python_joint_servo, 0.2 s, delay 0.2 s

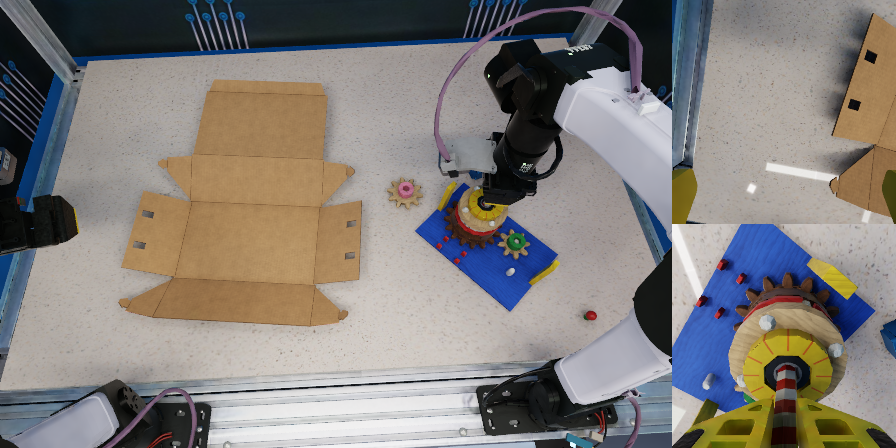R joints 8 99 84 -75 0 -69, 308 -252 125, -1 0 -100, 98 -20 -1, 11. L joints 31 73 71 -69 6 16, 246 416 191, 34 6 -94, 18 -98 0, 92. Camera -1 6 696, 42 -1 -91, -5 -100 -1
right.servo_j([0.138, 1.729, 1.460, -1.308, -0.005, -1.200])
right.gripper.move(0.011)
left.servo_j([0.543, 1.280, 1.241, -1.198, 0.099, 0.285])
left.gripper.move(0.092)

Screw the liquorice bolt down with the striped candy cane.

right.servo_j([0.134, 1.734, 1.391, -1.235, -0.006, -1.165])
right.gripper.move(0.000)
left.gripper.move(0.093)
